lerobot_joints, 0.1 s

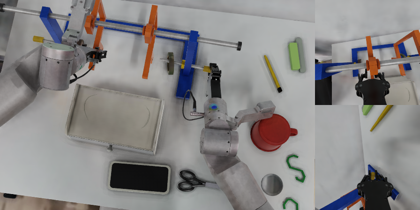R joints 8 11 -36 -97 104 -34 -35, 519 -86 56, 86 7 -50, -50 2 -86, 17. L joints -58 56 61 -106 -125 46 65, 501 235 147, 51 -3 -86, -9 -100 -2, 26. Camera 129 14 1100, 25 3 -97, 13 -99 0
{"right_j1.pos": 7.8, "right_j2.pos": 10.6, "right_j3.pos": -35.9, "right_j4.pos": -97.3, "right_j5.pos": 103.9, "right_j6.pos": -33.6, "right_j7.pos": -35.5, "right_grip.pos": 24, "left_j1.pos": -57.9, "left_j2.pos": 56.0, "left_j3.pos": 60.7, "left_j4.pos": -105.7, "left_j5.pos": -125.1, "left_j6.pos": 46.4, "left_j7.pos": 65.5, "left_grip.pos": 38}

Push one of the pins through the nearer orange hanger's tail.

{"right_j1.pos": 7.9, "right_j2.pos": 10.6, "right_j3.pos": -35.9, "right_j4.pos": -97.3, "right_j5.pos": 103.9, "right_j6.pos": -33.6, "right_j7.pos": -35.6, "right_grip.pos": 0, "left_j1.pos": -57.5, "left_j2.pos": 64.6, "left_j3.pos": 60.9, "left_j4.pos": -112.8, "left_j5.pos": -120.0, "left_j6.pos": 54.9, "left_j7.pos": 57.1, "left_grip.pos": 38}
